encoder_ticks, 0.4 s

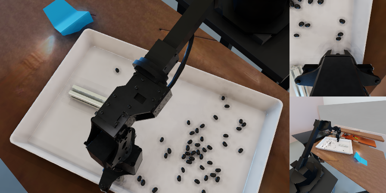R joints 9 46 -30 1 74 -104, 452 77 15, 0 1 -100, 92 39 1, 25. Camera 516 209 533, -31 -35 -89, -74 67 0
2154,2569,1704,2056,2896,863,25

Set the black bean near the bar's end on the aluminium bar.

2155,2574,1697,2056,2902,863,4
